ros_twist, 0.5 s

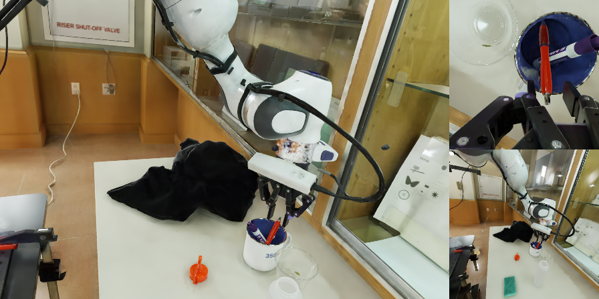R 701 -3 114, -1 0 -100, -50 87 0, 36. Camera 284 -464 545, 43 81 -41, 90 -42 12

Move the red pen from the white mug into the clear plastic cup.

twist: {linear: {x: 0.000, y: -0.001, z: -0.009}, angular: {x: 0.00, y: 0.00, z: 0.00}}
gripper: {position: 0.037}
